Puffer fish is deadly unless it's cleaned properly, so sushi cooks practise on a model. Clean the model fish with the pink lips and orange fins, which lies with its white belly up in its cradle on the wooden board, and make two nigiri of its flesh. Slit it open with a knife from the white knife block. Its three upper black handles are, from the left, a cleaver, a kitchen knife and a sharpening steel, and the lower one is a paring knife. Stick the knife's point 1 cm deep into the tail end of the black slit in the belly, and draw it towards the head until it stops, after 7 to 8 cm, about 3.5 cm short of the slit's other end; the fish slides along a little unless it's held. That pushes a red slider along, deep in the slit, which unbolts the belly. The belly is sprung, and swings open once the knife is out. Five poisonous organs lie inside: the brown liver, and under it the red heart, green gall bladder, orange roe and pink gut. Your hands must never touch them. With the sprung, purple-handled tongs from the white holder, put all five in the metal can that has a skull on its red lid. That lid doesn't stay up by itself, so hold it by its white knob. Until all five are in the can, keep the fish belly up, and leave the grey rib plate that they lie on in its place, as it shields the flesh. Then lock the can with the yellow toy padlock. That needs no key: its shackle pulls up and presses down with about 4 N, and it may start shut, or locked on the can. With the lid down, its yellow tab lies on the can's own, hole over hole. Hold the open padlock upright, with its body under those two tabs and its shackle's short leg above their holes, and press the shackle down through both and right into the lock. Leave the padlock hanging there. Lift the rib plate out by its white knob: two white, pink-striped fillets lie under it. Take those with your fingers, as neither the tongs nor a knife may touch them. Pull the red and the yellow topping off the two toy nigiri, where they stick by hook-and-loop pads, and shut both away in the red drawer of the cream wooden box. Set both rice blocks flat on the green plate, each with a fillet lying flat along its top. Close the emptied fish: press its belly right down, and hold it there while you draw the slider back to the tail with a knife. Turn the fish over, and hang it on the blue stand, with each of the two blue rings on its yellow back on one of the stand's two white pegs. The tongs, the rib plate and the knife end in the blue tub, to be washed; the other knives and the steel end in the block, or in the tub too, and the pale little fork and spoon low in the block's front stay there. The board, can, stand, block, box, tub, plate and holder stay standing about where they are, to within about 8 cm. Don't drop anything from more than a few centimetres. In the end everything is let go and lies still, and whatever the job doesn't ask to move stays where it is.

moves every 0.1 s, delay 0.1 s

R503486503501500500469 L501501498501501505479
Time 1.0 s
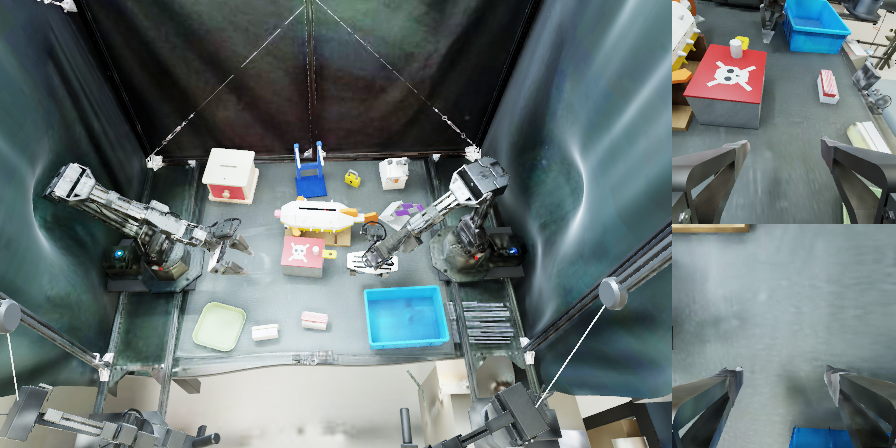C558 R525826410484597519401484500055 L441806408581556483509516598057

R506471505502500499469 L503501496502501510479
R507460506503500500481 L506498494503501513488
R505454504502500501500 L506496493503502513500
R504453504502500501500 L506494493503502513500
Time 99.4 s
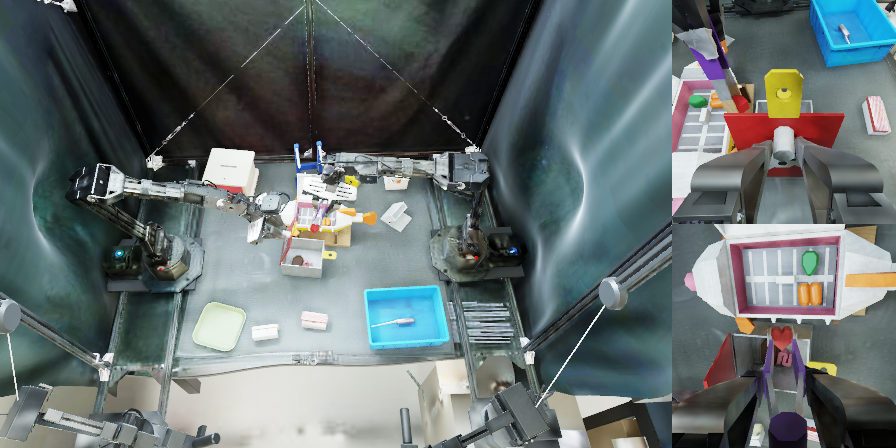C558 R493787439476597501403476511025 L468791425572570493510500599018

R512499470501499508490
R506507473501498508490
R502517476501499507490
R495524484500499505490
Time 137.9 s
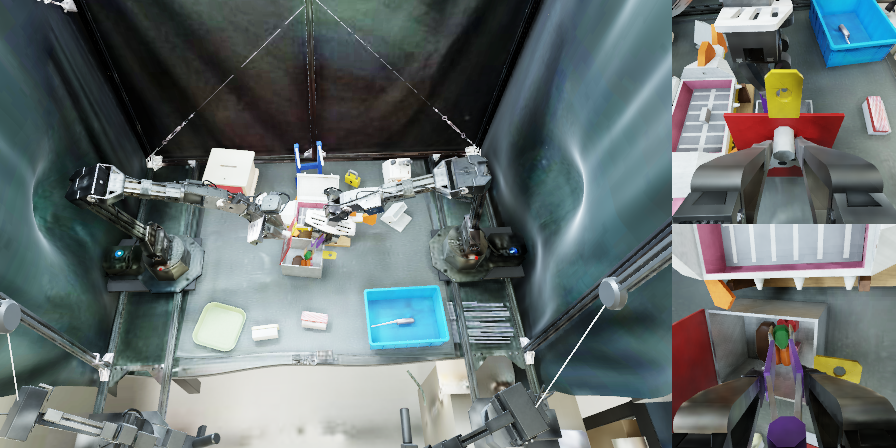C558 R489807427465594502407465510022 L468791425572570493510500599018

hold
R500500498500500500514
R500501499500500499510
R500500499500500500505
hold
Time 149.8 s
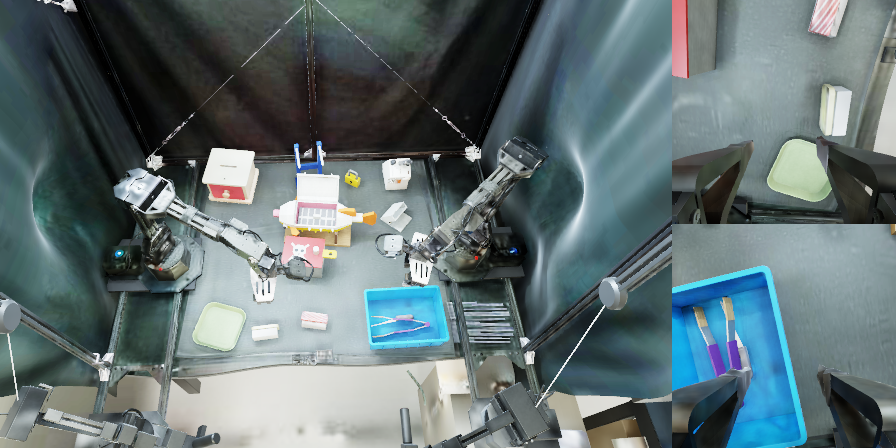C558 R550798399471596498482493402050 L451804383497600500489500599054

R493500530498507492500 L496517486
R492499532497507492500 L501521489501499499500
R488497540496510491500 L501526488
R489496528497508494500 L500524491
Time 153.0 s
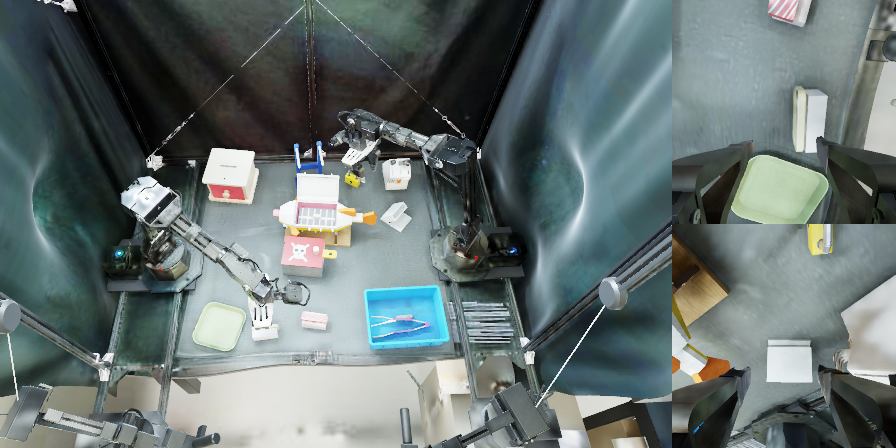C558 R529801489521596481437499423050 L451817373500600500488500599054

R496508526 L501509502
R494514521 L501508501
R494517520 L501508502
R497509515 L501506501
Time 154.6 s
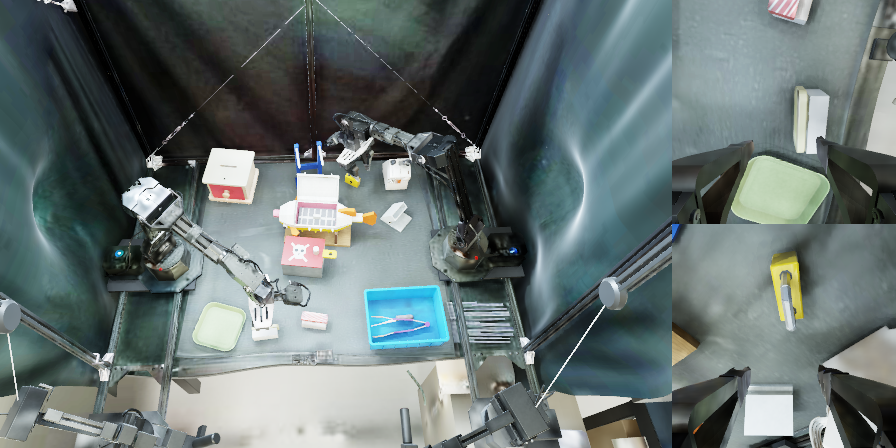C558 R527816498522596480436499423050 L451818373499600500488500599054

R500495507 L501505501
R499494506 L501505501
R499494507 L501505501
R500494507 L501505500
R500495507 L500505500
R500495506 L501502500
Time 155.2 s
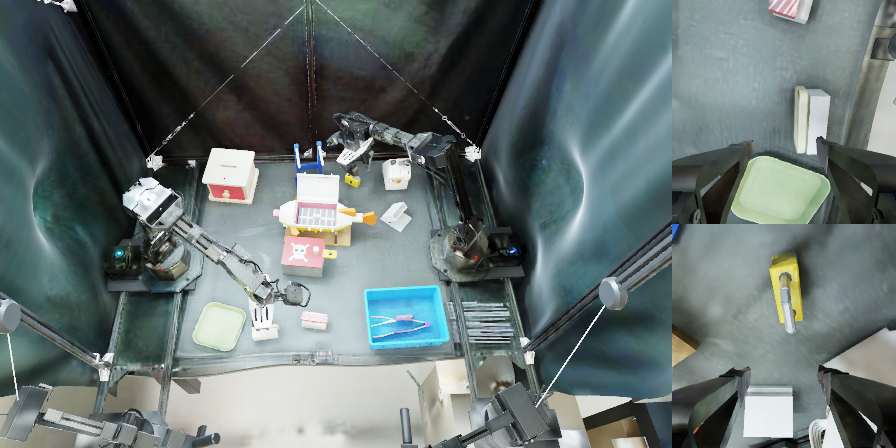C558 R527816498521596480436499423050 L451818373499600501488499599054

R500494506 L502502500
R499494506 L502502501
R499494506 L502502501
R500494506 L501502501
R500495506 L502502500
R500494507 L501502500
R500494507
R500494506
R500494507 L502501500
R500495506
R500494506
R500494507
R500494506
R500494506
R500494507
R500494505
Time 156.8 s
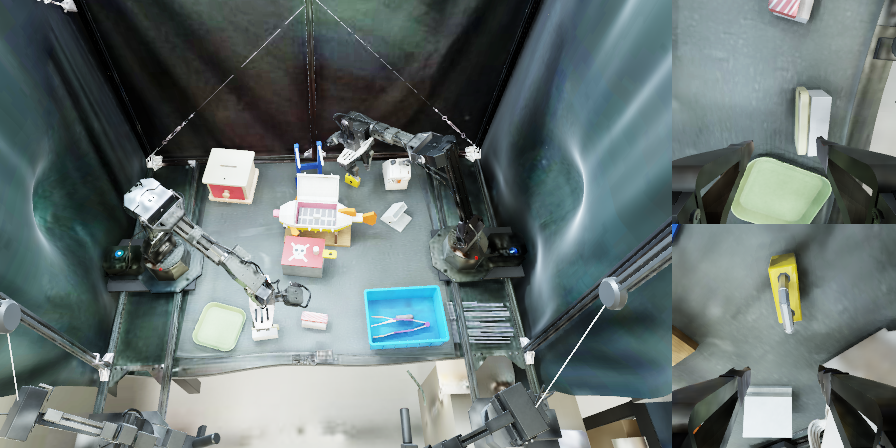C558 R527816499521596481436498423050 L451819373498600501488499599054

R499496503
R499496502
R498495502
R494505504 L501505492
R490515507 L501511484
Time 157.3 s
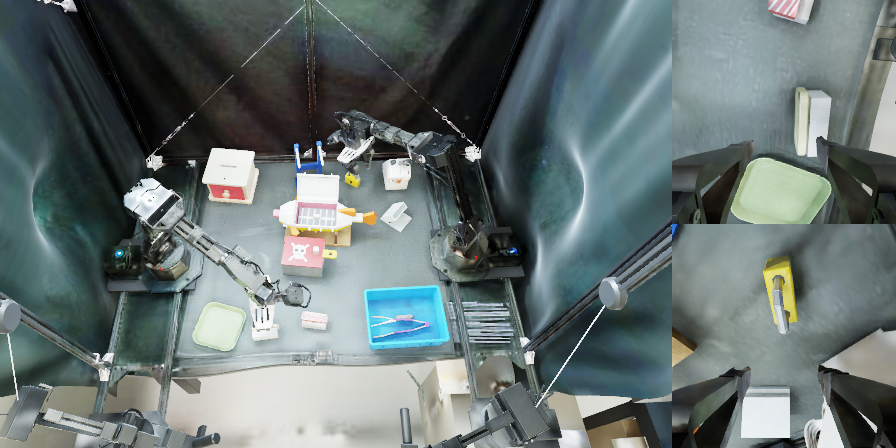C558 R527816500520596481436498423050 L451819373498600501488499599054

R487523509500499501500 L500515480
R486525509 L500516479
R486522508 L500516486
R486518507 L500516493
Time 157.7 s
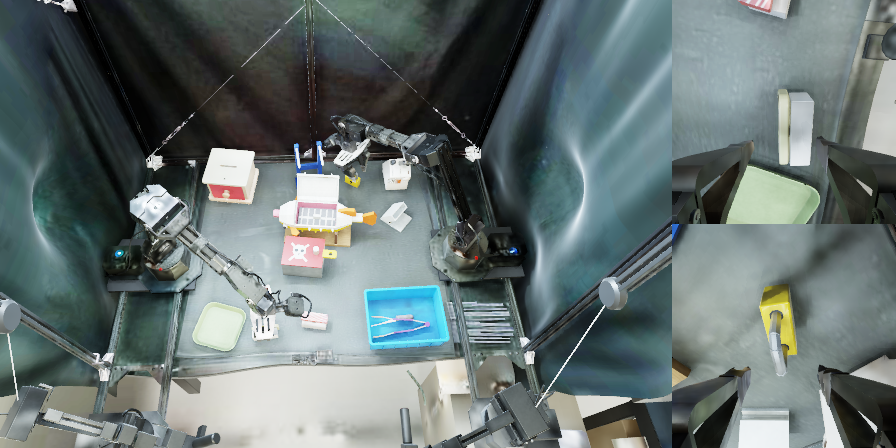C558 R523825503521596481436498423050 L451825366498600501488498599054

R489510504 L500510497
R489507503 L499510500
R488506503 L497511501
R487505503 L496513501
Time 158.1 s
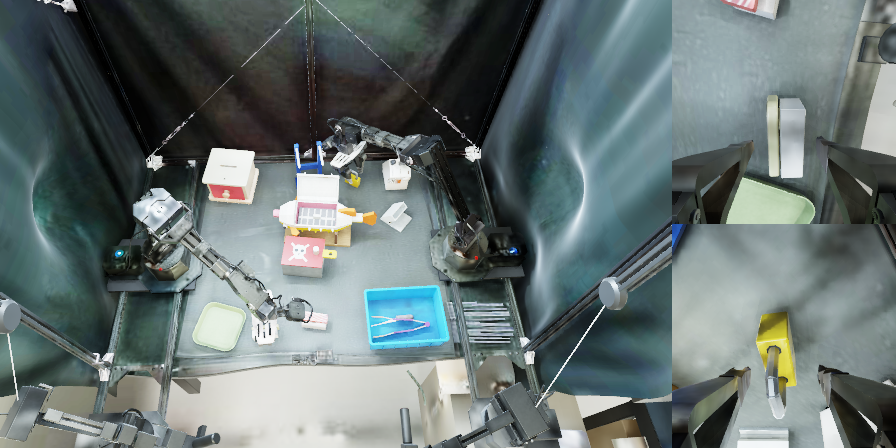C558 R521829506520596481436498423050 L452828365499600501488499599054

R490503501 L496510502
R490500499 L495506502
R491501499 L496504502
R491501500 L495504501
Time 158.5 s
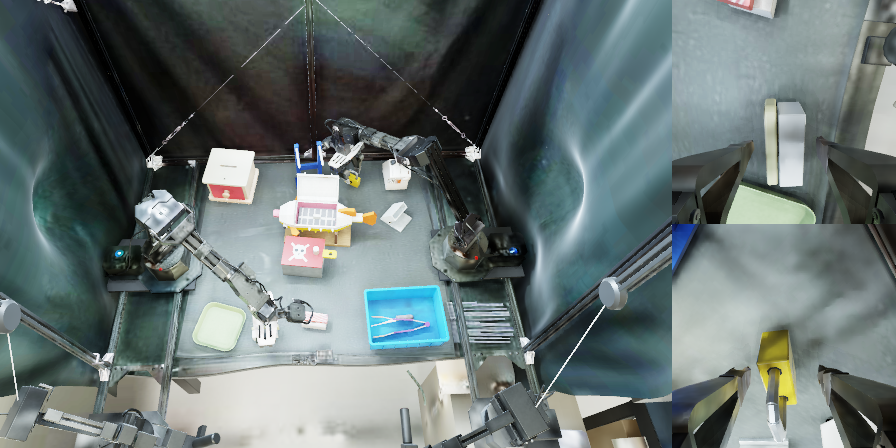C558 R519831507520596481436498423050 L452829365499600501488499599054

R491502499 L495504502
R492501499 L495503502
R491501499 L496503502
R492499499 L495503501
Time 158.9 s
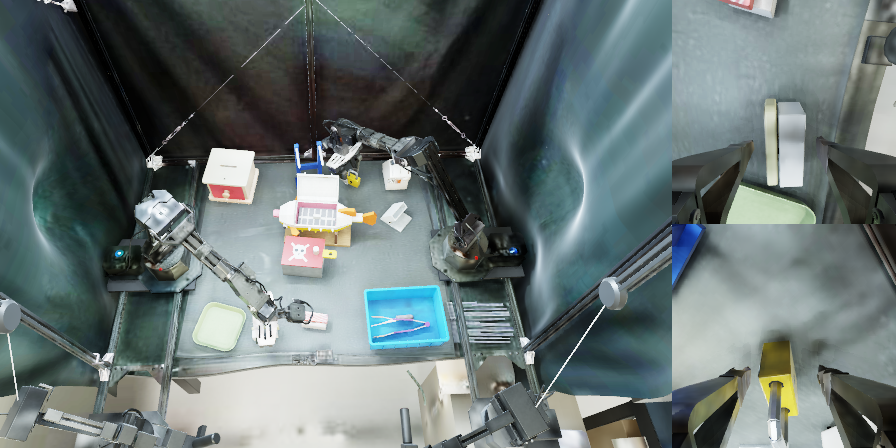C558 R517832508520596481436498423050 L452829365499600501488499599054

R494498497 L495503502
R495497497 L495502502
R494497497 L496503502
R495497497 L496503502
R495497497 L495503502
R495498496 L495502501
R495498496 L496503502
R496497497 L496502502
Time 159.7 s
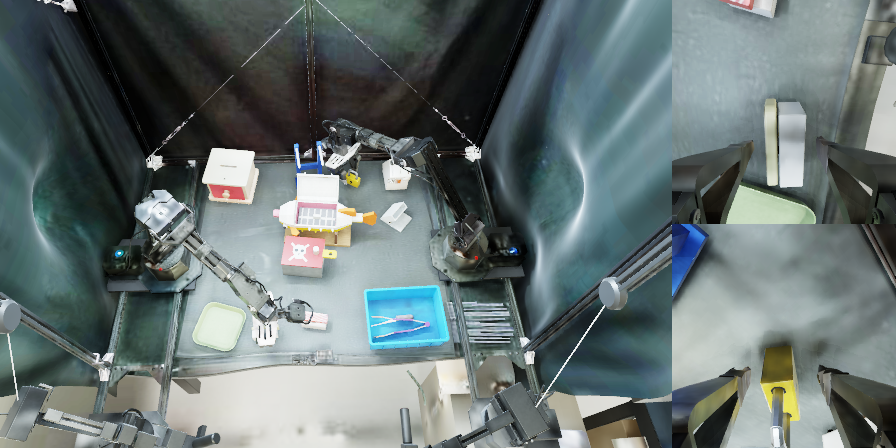C558 R517833507520596481436498423050 L452830365499600501488499599054

R497498499 L495502501
R498497498 L496502502
R498497498 L495503502
R497497499 L495503501
R498497498 L495503502
R497497499 L495502502
R498497499 L496502502
R498497499 L496502501
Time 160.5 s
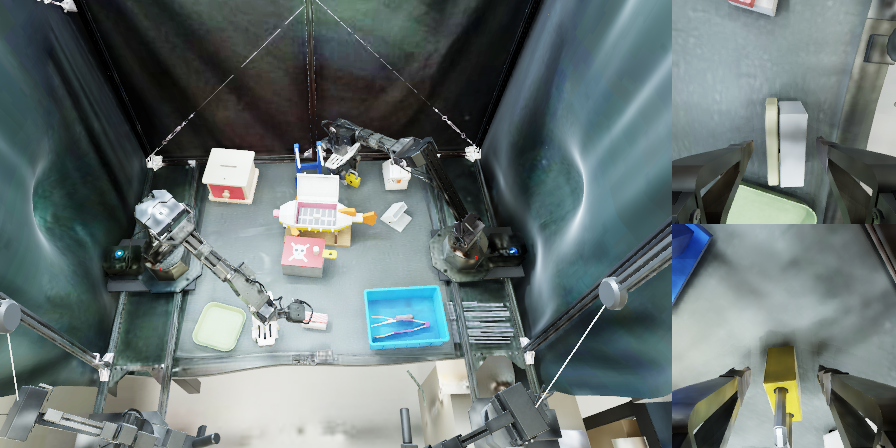C558 R517832507520596481437498423050 L452830366499600501488499599054

R497498499 L496502501
R498499498 L496501501
R498498499 L497501501
R498498498 L496502501
R497497498 L497502501
R498498499 L497501500
R498498498 L497501501
R498498498 L497502501
R498498498500499500460 L497501501500500501470
R498497499500500500460 L497501501500500500470
R498498498500499500474 L497502501500500501482
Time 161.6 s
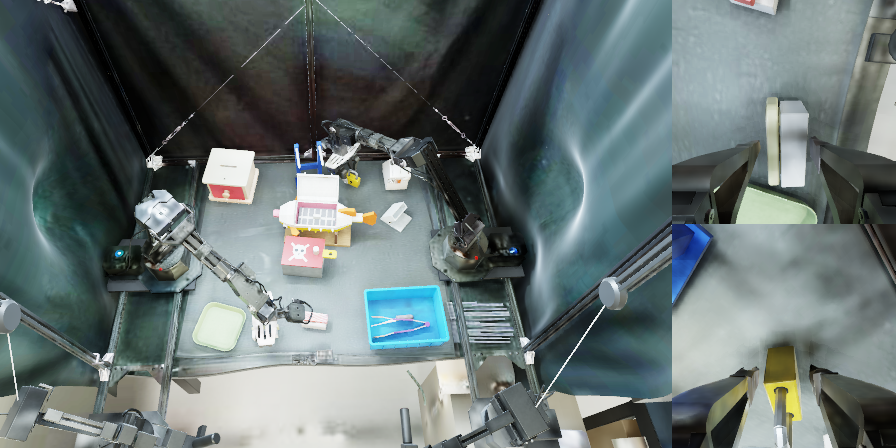C558 R517832507520596481437498423022 L452830366499600501488499599033

R498498499500500500489 L497501501500500501492
R498498499501500500489 L498500500500500500492
R498498499501500501489 L497501501500500501492
R502489496 L498492502502500501490
R506478493 L497484503504500501490
R515471489 L500484506510501501490
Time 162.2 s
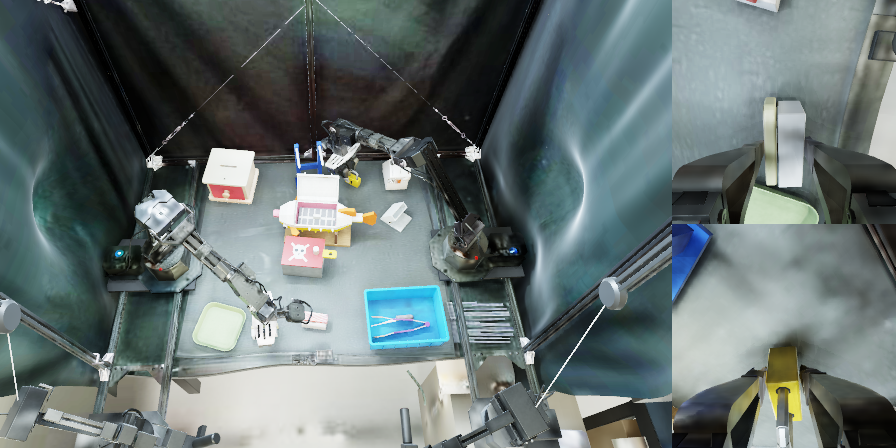C558 R518830506520596481436498423022 L451828367497600505488494599033

R521466487 L504487508515502500490
R521460488 L503492509517502500490
R518457491 L502497509516502501490
R517455493 L504497508514502501490
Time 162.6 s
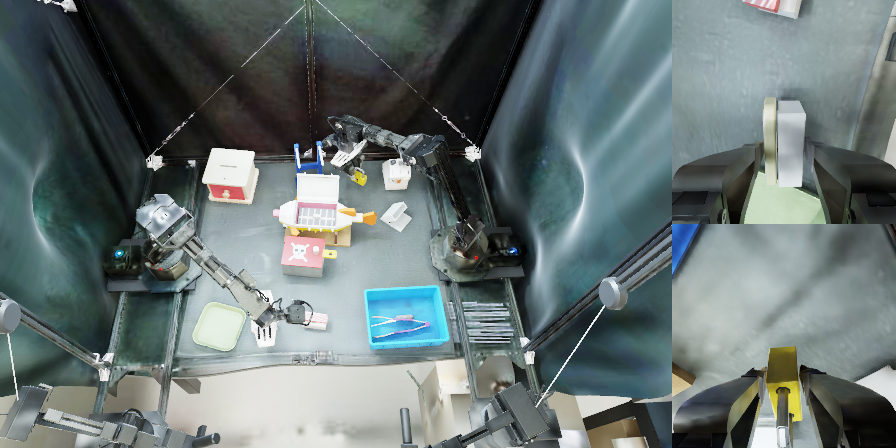C558 R522820502520596481437498423022 L452826370497598522490478597033

R513467496 L503497505509501500490
R512467495500498500490 L503497505509501500490
R513463493500496500490 L502497507511501500490
R513456490500495500490 L502497508513501501490
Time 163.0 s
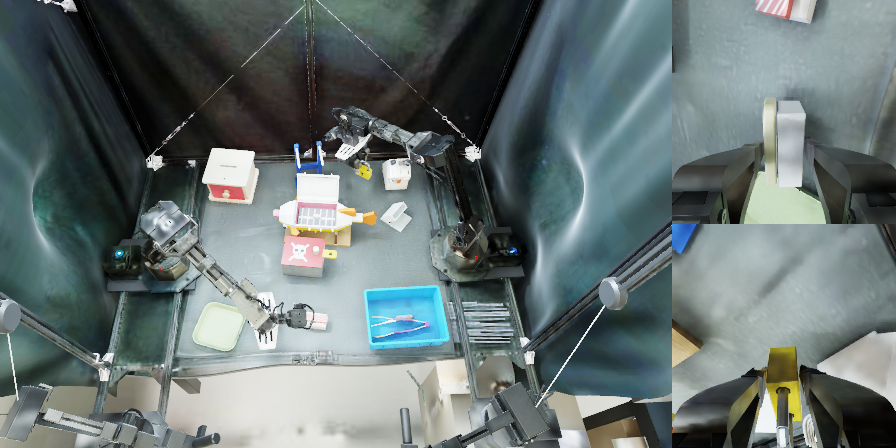C558 R526809500521596481438498421022 L452826372496594534491466593033

R509467493501497501490 L502497505510501501490
R506474489501490501490 L503497507512501501490
R505477484501482501490 L503497510517502501490
R504482477500477501490 L503497513520502501490
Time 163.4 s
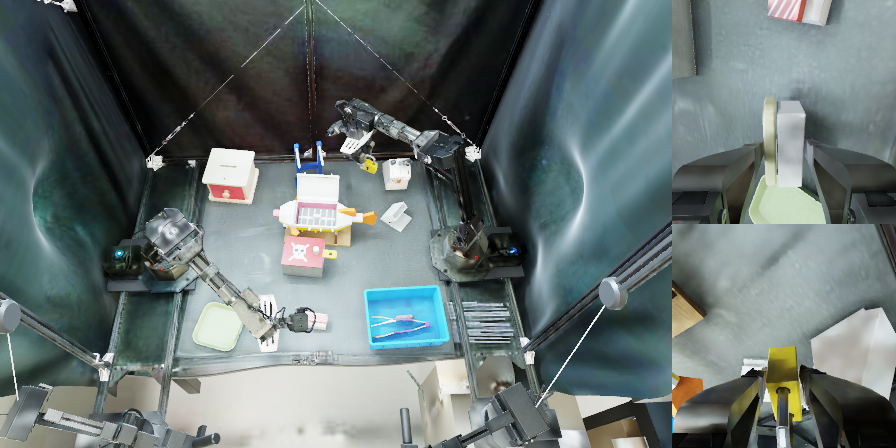C558 R529800498522596484447498415022 L453826375495587549494451587033

R503489473500476500490 L503496512521502501490
R503493474500476500490 L504495512522502501490
R503494475501477500490 L504495512522502501490
R503494475501476500490 L504499509520502500490
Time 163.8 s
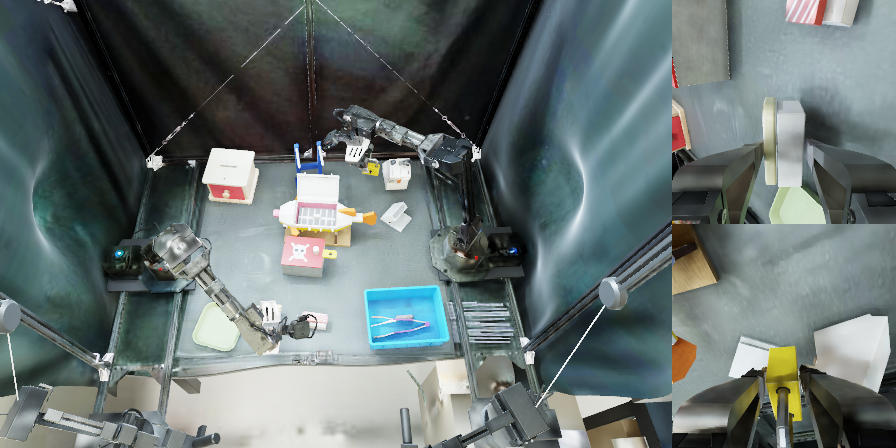C558 R529798489526596491474498403022 L454826379495572570498430572033

R503496476500476500490 L503503506519501500490
R503496476500476500490 L502507502516501500490
R503496476500477500490 L501508499514500499490
R503497476500477500490 L501503499508500498490
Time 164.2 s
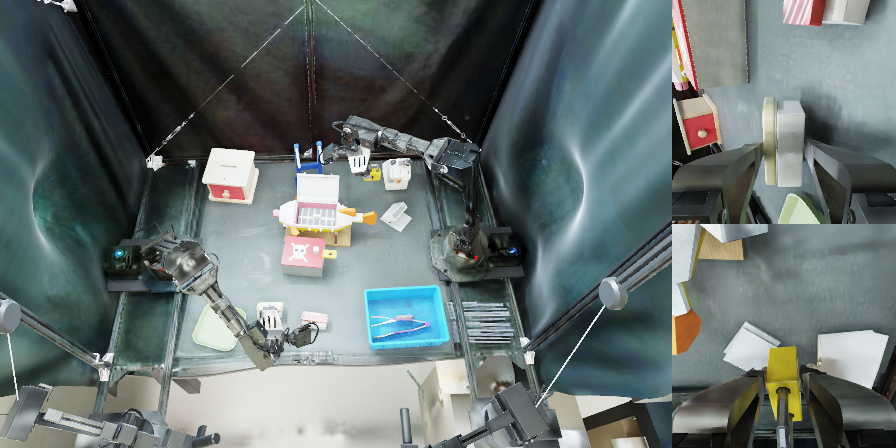C558 R529796482527596498503498400022 L455829380496556582500417556033

R503497476500476500490 L501499500504500498490
R504498477500476500490 L501497499
R503498476501477500490 L501497500
R502498476501476500490 L501497500500499499514
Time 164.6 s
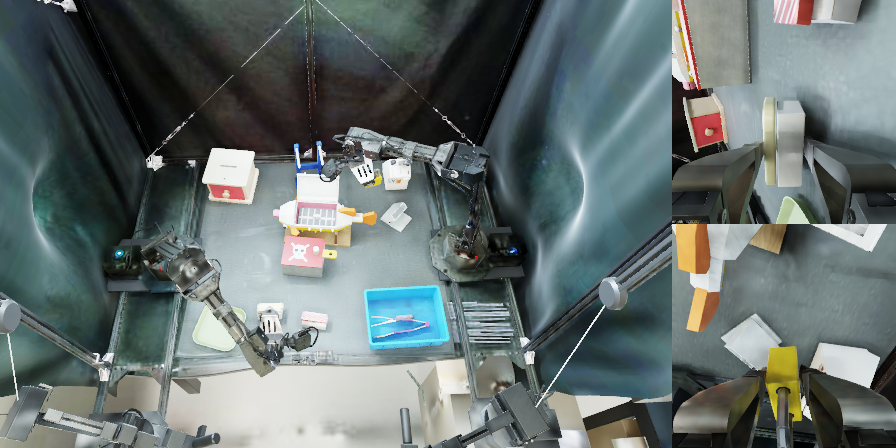C558 R530795474525597506531498405022 L455829380496554584500416554033

R502499476500476499490 L501498500501499499507
R502500477500476499490 L501497500
R502500477500477499490 L500496500
R502501476500476499490 L500496500
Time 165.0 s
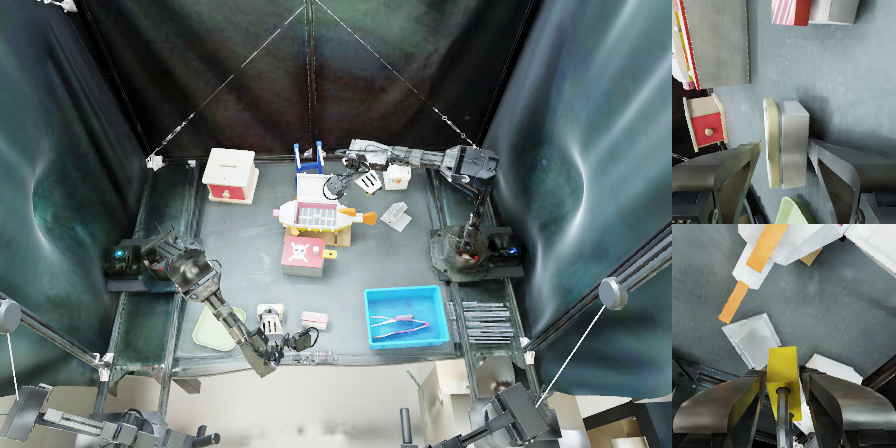C558 R529795467522597513557498418022 L455830380496554584500416554040

R501502476500476499490 L501496500
R501502477500476500490 L501492495
R502502477500476499490 L501490489
R501502477500477499490 L501487485
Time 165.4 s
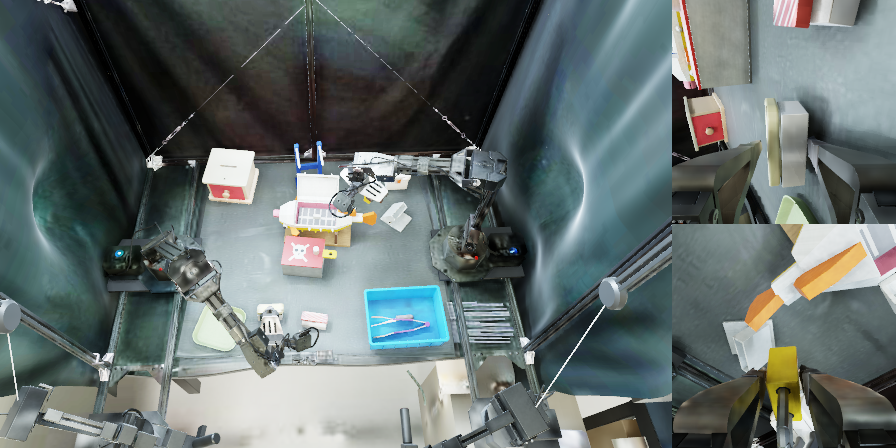C558 R529795459517597519578499438022 L455829379496553584499415553040

R500503476500477499490 L500487483
R500504476500476499490 L500475485
R500504476500476499490 L500464488
R501504484501484499490 L500470493
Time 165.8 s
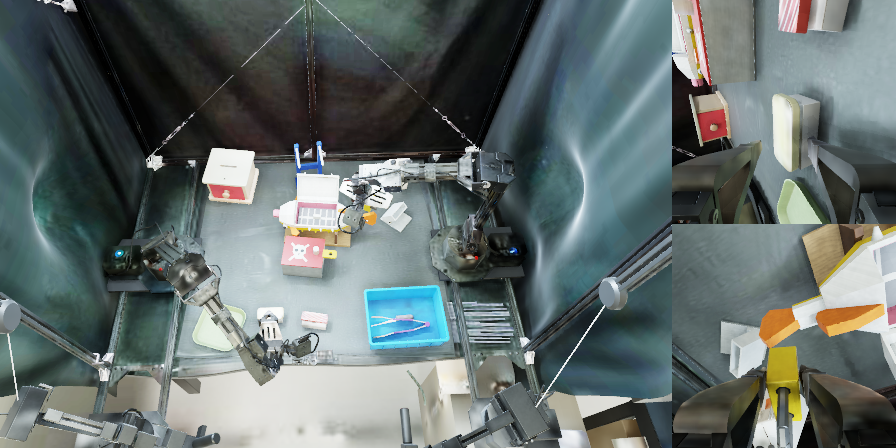C558 R528795450510597524593499464022 L455823373495552585500415552040

R502504487501487499490 L502463496498501498500
R502504488500487499490 L503454497497501497500
R501504485500485498490 L504446499497501496500
R501504489500489498490 L503459499498500496500
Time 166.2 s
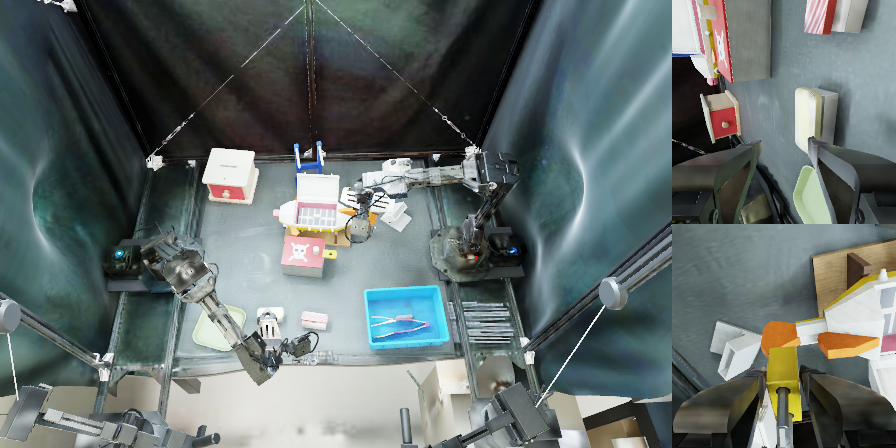C558 R527795446506597525598499479022 L455812373496553584500415553040

R501505487500486498490 L508465509493504495487
R500505484501482499490 L514466518487508494487
R500505485501485499490 L512470518489507494492
R500505483500484499490 L516479524488507493500
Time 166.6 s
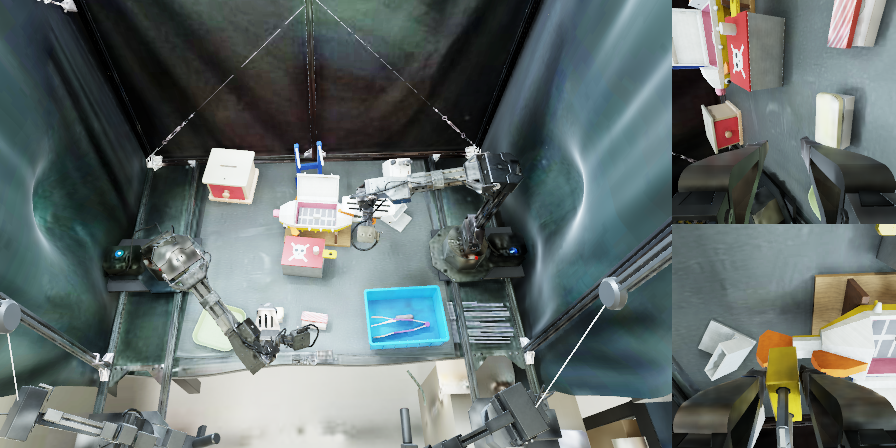C558 R526796442502597526600499494022 L458804375505562578502422562027

R500506481500480498490 L517487528486510493500
R499507478501477498490 L521488532482511492500
R499507476501476498490 L521489534482512492500
R499507476501476499490 L521491534482512492500
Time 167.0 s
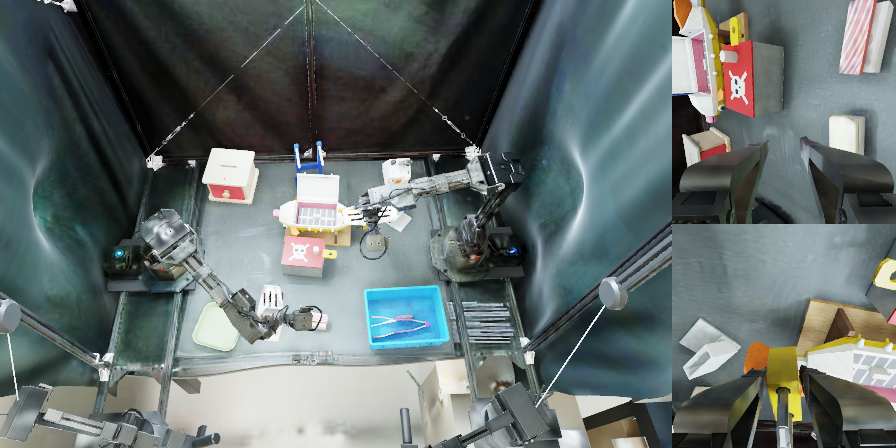C558 R524797434495596526597499523022 L466802385520576561508436577026

R499507477500476499490 L520492532482512492500
R499507477501476498490 L519492532482512492500
R499507477501477498490 L519493531482512492500
R499509477501477498490 L520493532482512492500
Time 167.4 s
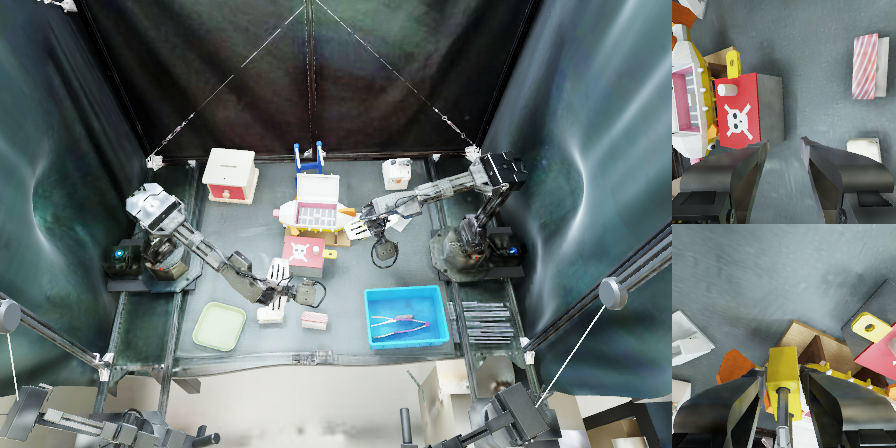C558 R523797427489596524589499546022 L473800394533585542516451586026

R499511478500476499490 L519494531482512493500
R497515481500476499490 L519494531481511493500
R496519482501476499490 L519494530481511492500
R493528486501477498490 L519494531481511492500
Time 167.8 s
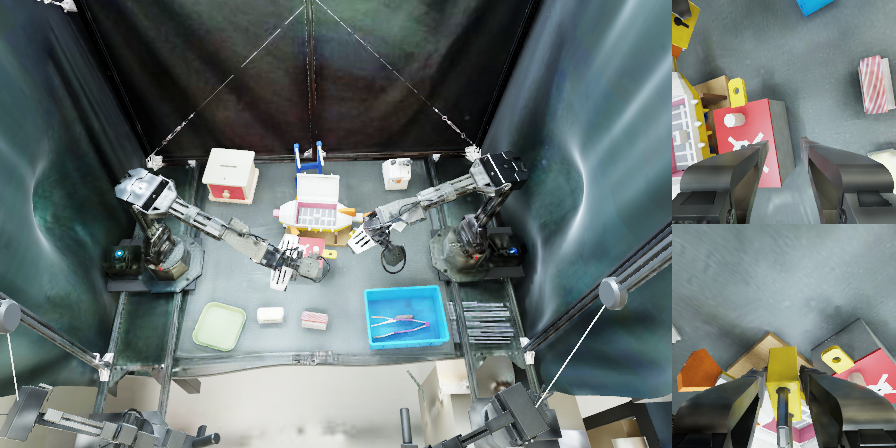C558 R520800421481596520572500570022 L480800404543589516529470591026

R492536489501478497490 L519494529481511492500
R491540494501480497490 L519493528481510492500
R492539498501483498490 L518493525482508492500
R495531501500489498490 L513494518486504494500
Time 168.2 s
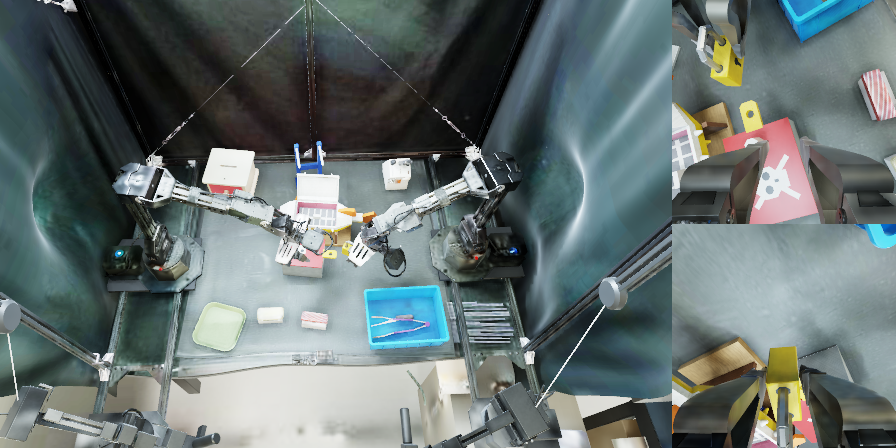C558 R516810417476596515551499586022 L487798414549587490542486590026

R498526503500493498490 L511496515487503496500
R499523503501494497490 L511497511489505496500
R501522503501495497490 L512497512490504496500
R502519503501496497490 L511495512491503497500
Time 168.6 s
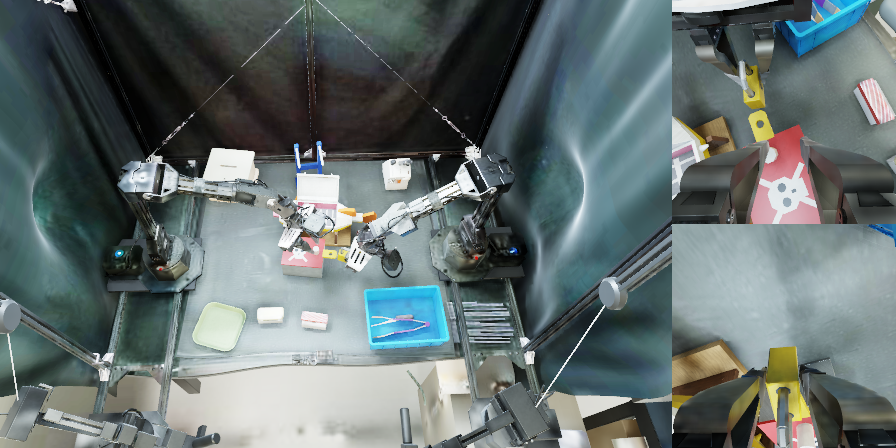C558 R514816417475596512543500590022 L490798418551583476548496588026

R503517503500497498490 L509496509492502497500
R504513503 L506496506495501498500
R505513503 L505496504497500498500
R505514503501500497490 L504496500
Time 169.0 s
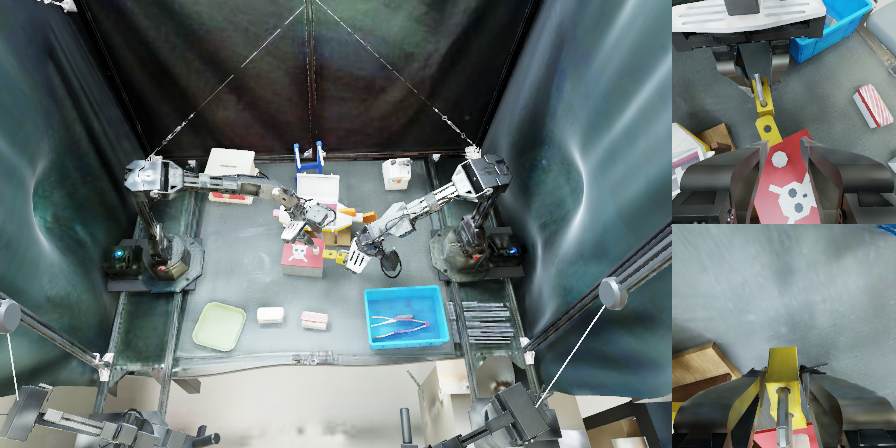C558 R513819417474596511541500591022 L491798420551581470550500587026

R506514504501500497490 L503497501
R506514503501500497490 L503497502
R505514503 L502497502
R506513504 L503496502
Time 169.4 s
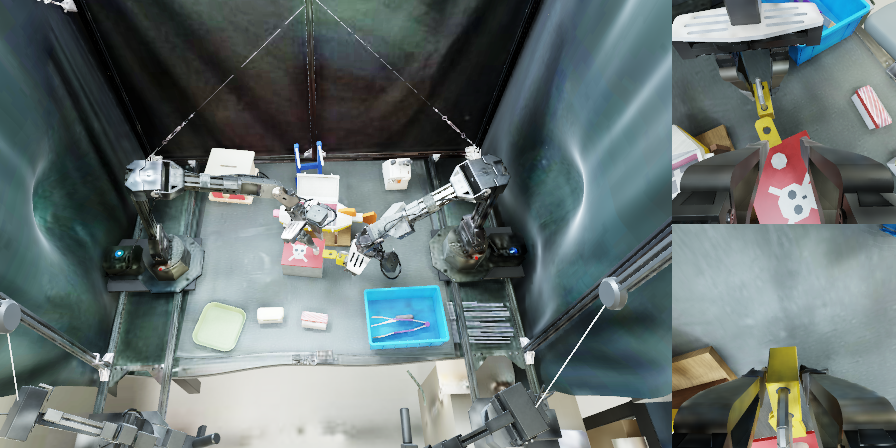C558 R513821417475596511540500592022 L491798420551580470550501586026

R505510503 L503496502
R505509503 L502497502
R506508504 L503497502
R506508503 L503496502
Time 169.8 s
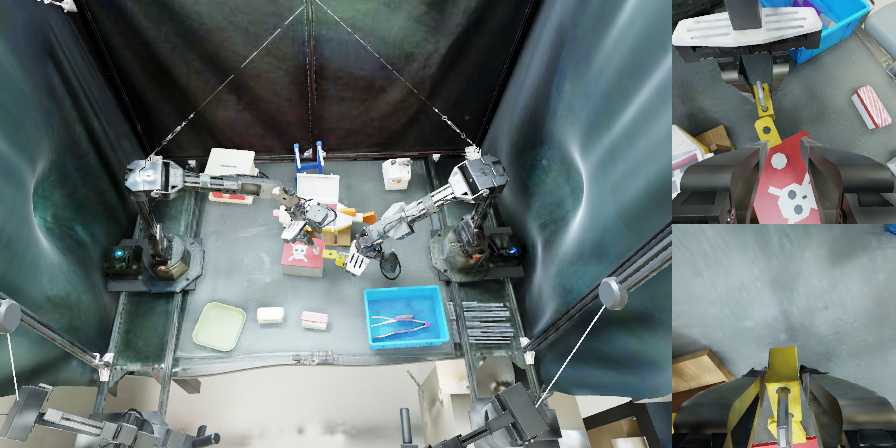C558 R513822417475596511540500592022 L491797420551580469550501586026

R506507504 L503497502
R505507503 L503497502
R505507503 L502497502
R506507504 L503497502
R505507503 L503497502
R506507503 L503497502
R506507503 L503497502
R505507503 L503497502
R505507503 L502498502
R506507503 L501498501
R506507503
R505507504
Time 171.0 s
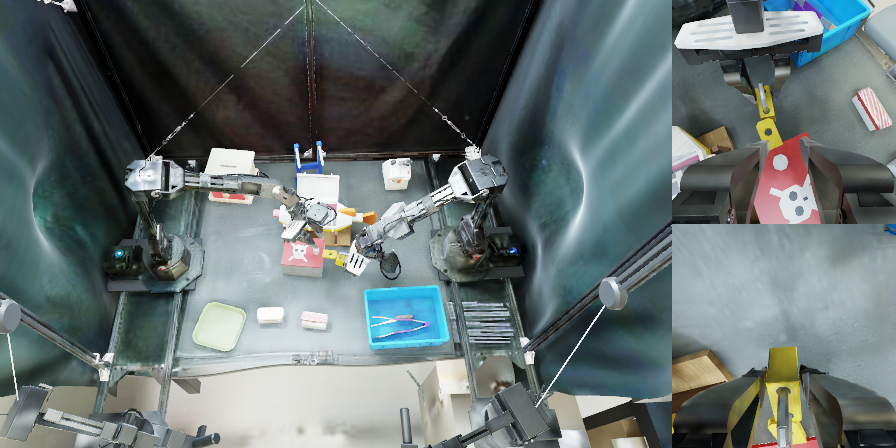C558 R513822417475596511540500592022 L492797420552580469550501587026

R506507504
R506507504
R506507503 L501498501
R505507504
R506508503
R505507503
R505507503
R505507503
R505507504
R505507503 L509503499499500499500
R506508503 L518507498498500497500
R506507503 L524509498497499496500
R505507504 L525509496497499495500
R505507503 L525510496497500495500
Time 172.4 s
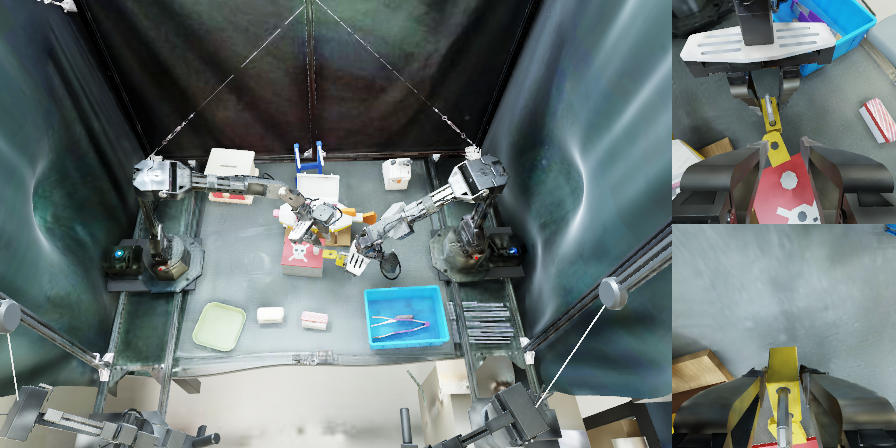C558 R513822417475596511540500592022 L499799420556576468549501587026

R505507504 L524512495497500495500
R505507504 L515507496498500497500
R506507503 L510508496
R505507503 L508511496
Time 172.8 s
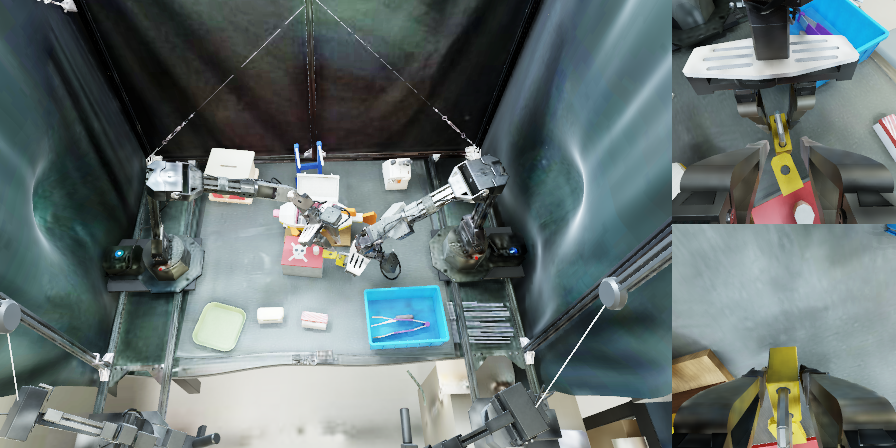C558 R513822417475596511540500592022 L505803420559573466549501587026

R506507503 L508513497
R506507503 L507511497
R506507503 L505510496
R505507503 L503505495
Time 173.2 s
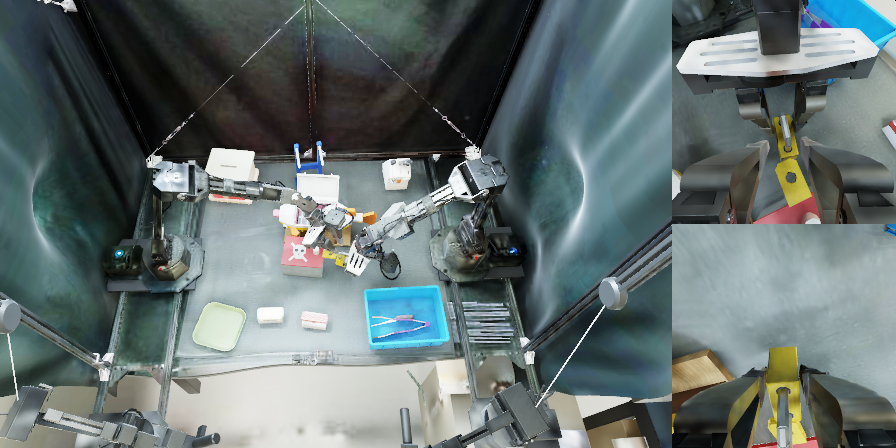C558 R513822417475596511540500592022 L507806420559573466549501587026

R505507504 L503505495
R505507503 L503506495
R505507503 L503508495
R506507503 L504507494
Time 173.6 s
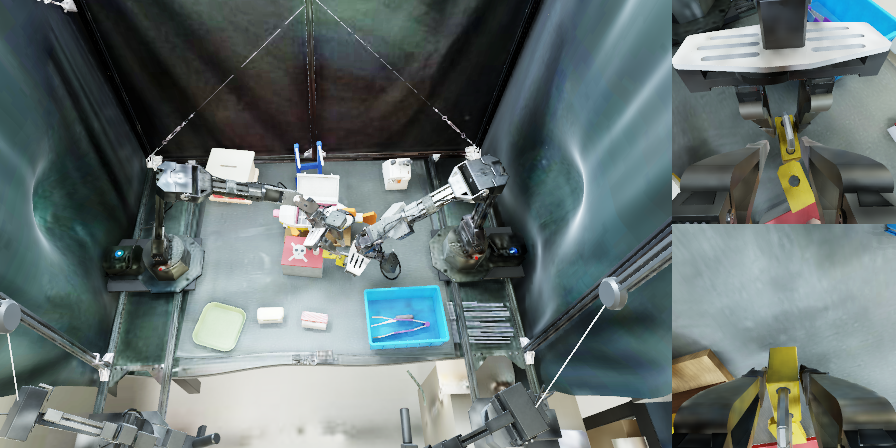C558 R513822417475596511540500592022 L508808420559573466549501587026

R505507504 L503505495
R505507503 L501501494
R505507503 L501500494
R505507504 L500499495
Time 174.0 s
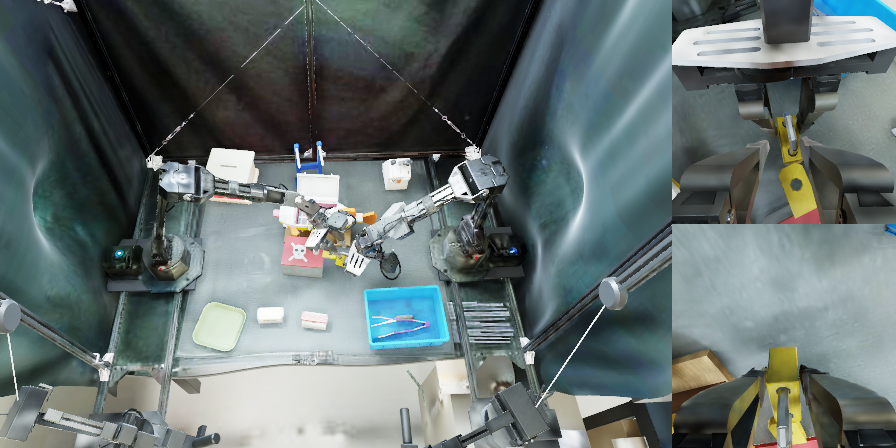C558 R513822417475596511540500592022 L509809420559573466549501587026

R506507503 L500500495
R506507503 L500500495
R505507503 L500500495
R506507504 L500500494
R506507504 L500501494
R505507503 L500500495
R506508503 L500500494
R506507504 L500500494
R505507504 L500500495
R506507504 L500500495
R505507503 L500500494
R505506504 L500501495
R506507504 L500500495
R505507503 L500500495
R506507503 L500500494
R505507503 L500499495
R505507503 L499501494
R506508504 L499500494
R506507503 L500500494
R505507503 L500500494
R506507503 L500500494
R506507503 L499500491
R505507503 L499502490
R506507503 L499501491
R506507503 L499501493
R505507503 L498502494
R506507504 L498500494
